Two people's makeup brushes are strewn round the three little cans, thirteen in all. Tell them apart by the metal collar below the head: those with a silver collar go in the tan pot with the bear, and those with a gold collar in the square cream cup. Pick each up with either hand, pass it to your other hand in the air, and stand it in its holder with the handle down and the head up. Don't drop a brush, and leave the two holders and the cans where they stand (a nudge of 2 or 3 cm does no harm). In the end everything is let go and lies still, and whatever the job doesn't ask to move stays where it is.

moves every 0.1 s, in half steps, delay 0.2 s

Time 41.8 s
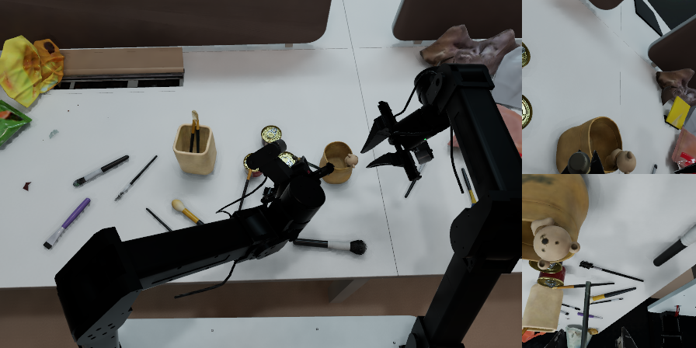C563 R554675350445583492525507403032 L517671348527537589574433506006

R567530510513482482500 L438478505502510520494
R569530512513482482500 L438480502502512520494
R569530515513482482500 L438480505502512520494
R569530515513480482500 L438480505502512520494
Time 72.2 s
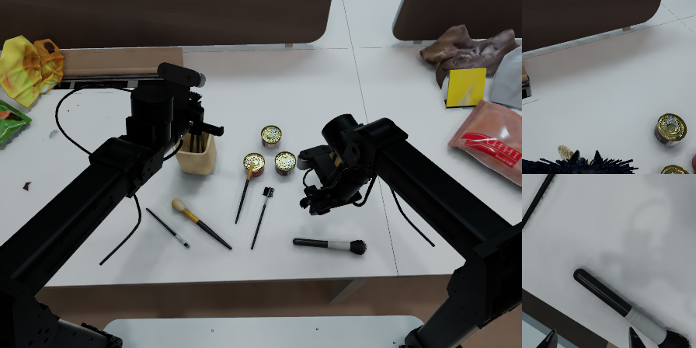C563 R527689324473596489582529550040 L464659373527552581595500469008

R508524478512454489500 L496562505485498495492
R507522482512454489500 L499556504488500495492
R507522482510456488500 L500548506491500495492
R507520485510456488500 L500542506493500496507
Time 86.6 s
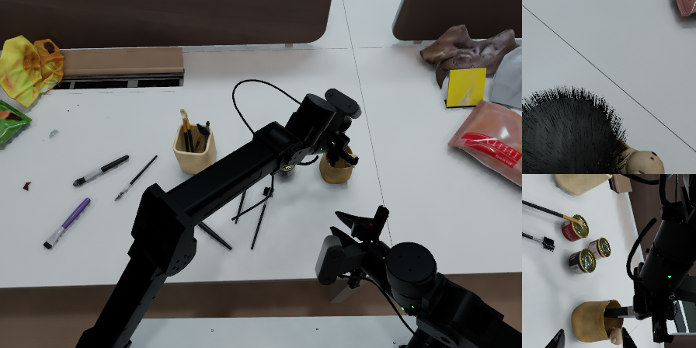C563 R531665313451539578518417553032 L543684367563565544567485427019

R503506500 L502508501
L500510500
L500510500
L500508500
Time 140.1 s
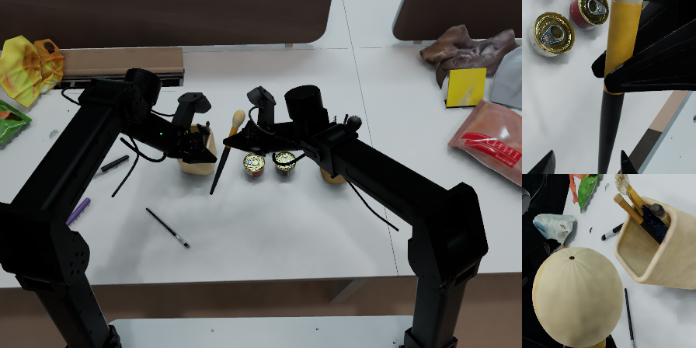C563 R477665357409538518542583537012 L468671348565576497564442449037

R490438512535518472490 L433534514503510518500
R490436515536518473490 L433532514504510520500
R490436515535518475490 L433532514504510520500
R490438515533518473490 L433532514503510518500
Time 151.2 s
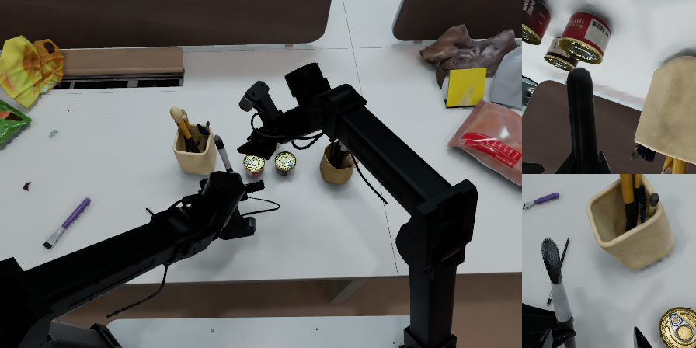C563 R487671355422563502538546580046 L482682346520558579405530502012

R480512493497496503500 L513498519524534515490
R481512494 L511498518521530513490
R483514496 L508498518518524510490
R485514495496498502491 L504494514512512505490
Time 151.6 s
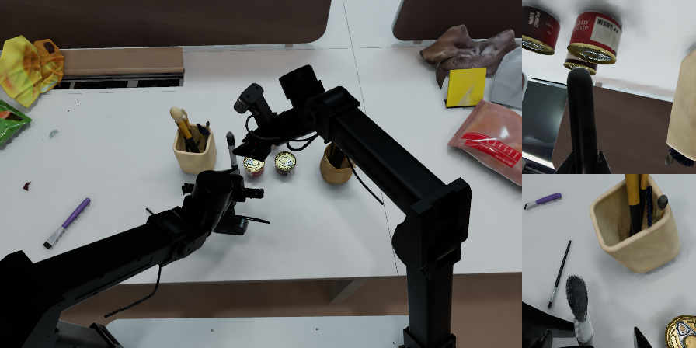C563 R484672355422562501537546581046 L484683349532552579405521524012

R487514494496498502491 L503494508506506502490
R487514494497496503494 L500494506
R487514497 L498494506
R488512495499496502461 L498494506
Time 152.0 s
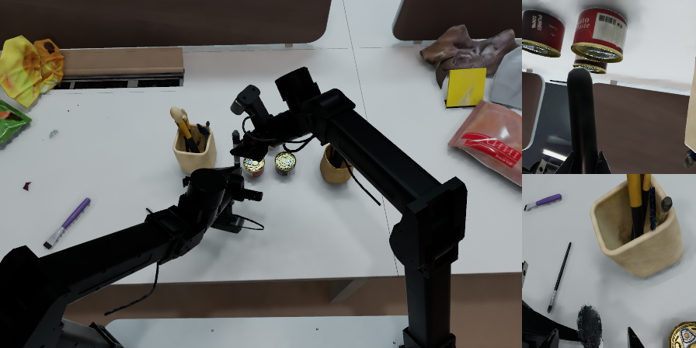C563 R483673355421562501537546580038 L485683350536551579407518531012

R491508495497496500461 L498494506
R492504493499498502475 L499494504
R495506496497498500490 L500494503
R495506496497498500490 L500496503
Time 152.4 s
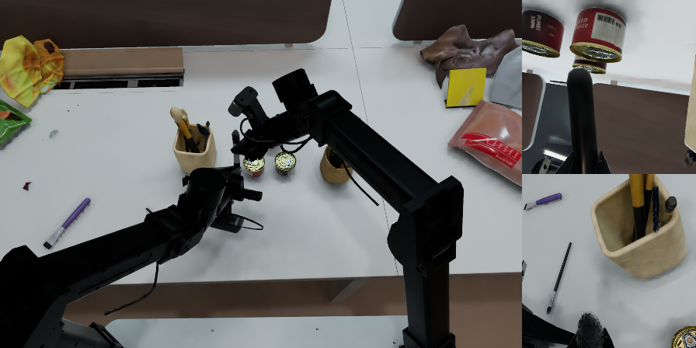C563 R482674355421562500537546581010 L484683351535551579406517531012

R495506496497498500490 L500496503
R497506495 L502496501
R497506495 L502496501
R497506495 L502496501
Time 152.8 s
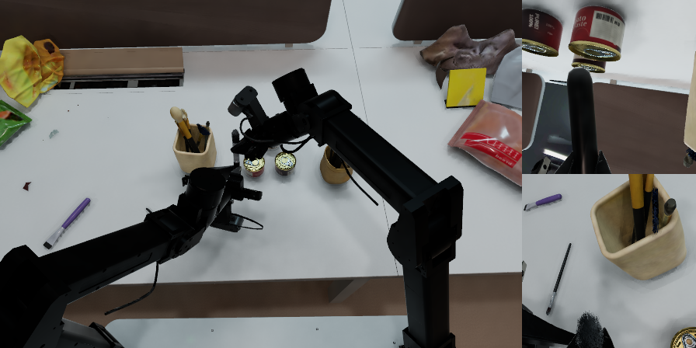C563 R482674355421561500536546581010 L484683351535551579406517530012

R497504495 L502496501
R498504496 L502496501
R498504496 L502496501
R498502496 L502496501
R498502496 L502496501
R498502496 L503494503
L503496503
L502496501
L502496501
L502496501
L502496501
L502496501
L502496501
L502496501
L503496500
L502496501501500498519
L502498501501500498519
L490490481501500498514
R505488515505502504490 L469506450492500506500
R527468523513514500490 L453514441479490506500
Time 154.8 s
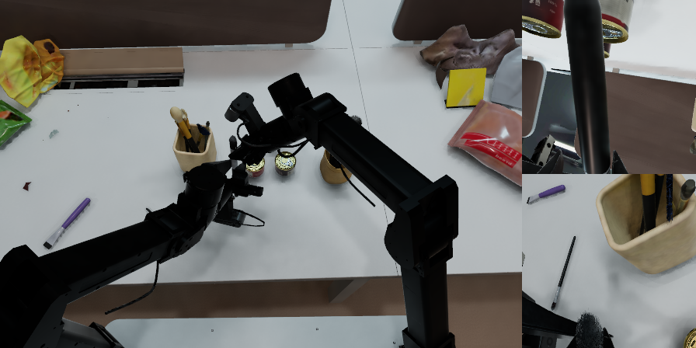C563 R481677352422563496535549579010 L485679352537545582407519531029

R543454524518522497490 L442528445466480505500
R551444520521528494490 L430550453458472506500
R553442521521530494490 L427562459455472506500
R554450520519530493490 L425564465456470505500
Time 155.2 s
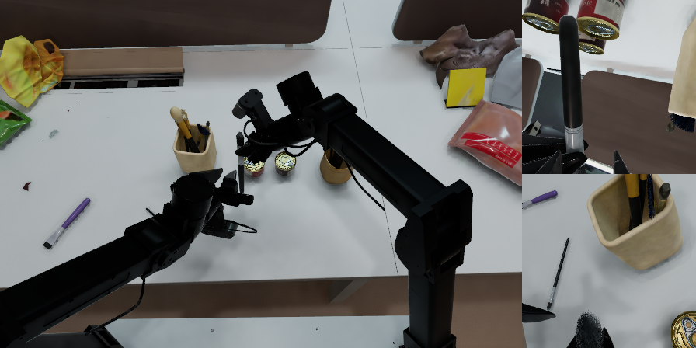C563 R486672354423563505542545579010 L479676344534550580406523525029

R556452521518530492490 L424562469459470505500
R556450521518530492490 L424560469459470505500
R558452521518530492490 L425560467458472503500
R561456521519532493490 L432556466459472502500
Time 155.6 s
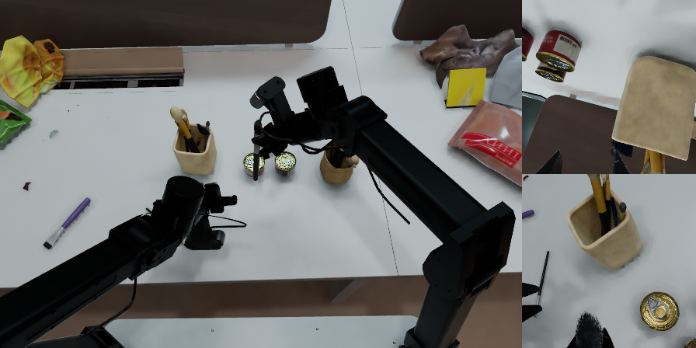C563 R496663356429566526558534574010 L466683340520567572404527502029

R563460522519532493490 L436556464456472502500
R567466523519532493490 L441552465456472502500
R570472523519530493490 L442550463456472502500
R573482523519530493490 L447548463456472502500
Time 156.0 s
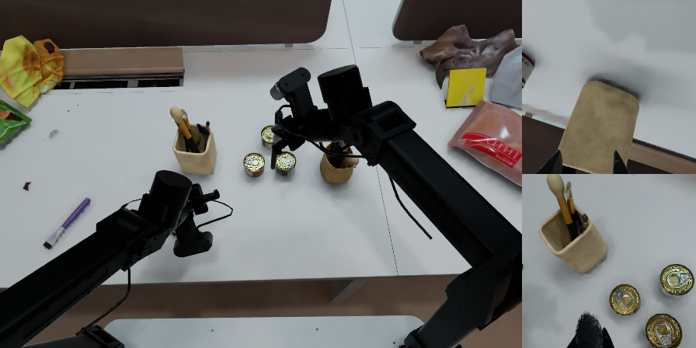C563 R505657357437566541570525567010 L458688337513577562406528484029

R573488523519530493490 L450544463456472502500
R573498523519532493490 L453542462456472502500
R571504524519532493490 L456540462456472502500
R571508524521532491490 L460538461455472501500
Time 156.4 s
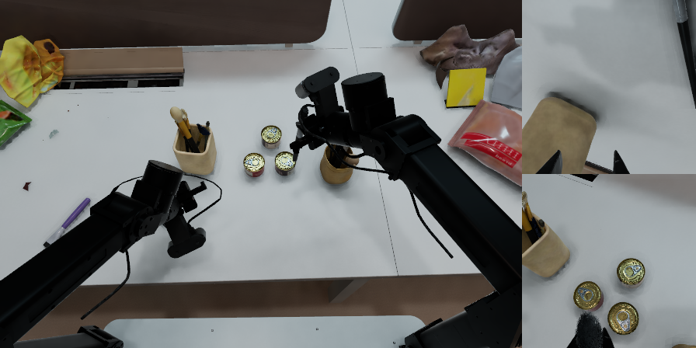C563 R519656360449564558582515555010 L450692335505589546411525461029

R569508525522532493490 L463534460453472502500
R567510523522532493490 L467532459453472502500
R569510525522532493490 L468530457455472501500
R557516523516528493490 L468526457455472501500
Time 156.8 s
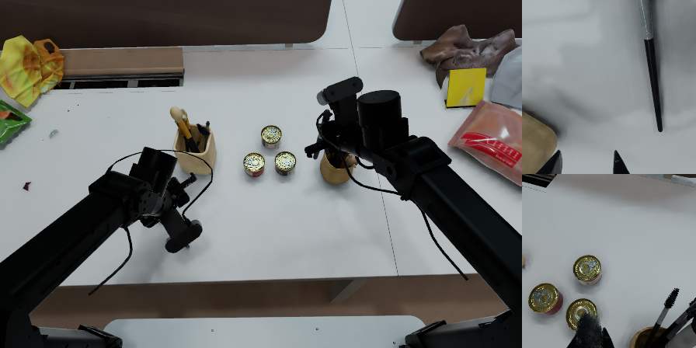C563 R529661361462561569590508543010 L446695334502595531418519446029

R544522522514524493490 L471524457455472501500
R526528519505516494507 L474522457457476500500
R516530519499510492500 L475520455462480502500
R508530515495506493500 L481516460472488502500
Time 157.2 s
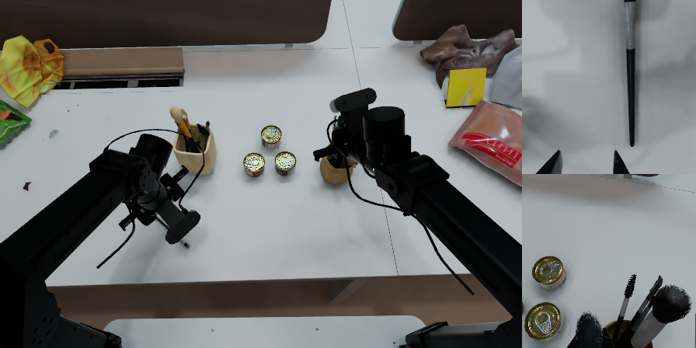C563 R537667364475558577595501530010 L442698333501599511430509429029

R507530514495506493500 L487512463479494503500
R508526512495506493500 L490510465483498504500
R508522512495506493500 L490510465483498504500
R507518511497504492500 L489510464483498504500
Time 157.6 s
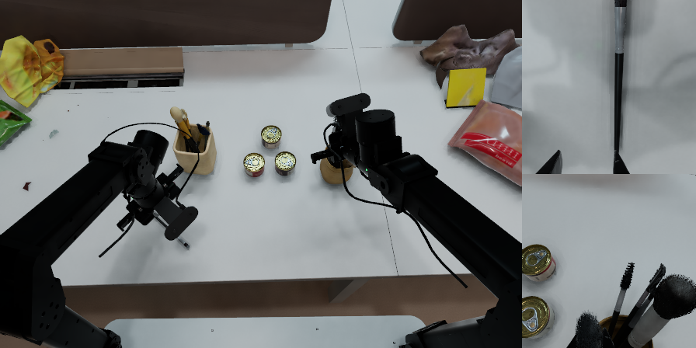C563 R537674365477563574595500530010 L441699332501600506433506426029

R507518511498504493500 L490510465483498504500
R507516511498504493500 L491508471486498504500
R507512511500504494500 L494506482490498502500
R508504509501504496500 L496502489
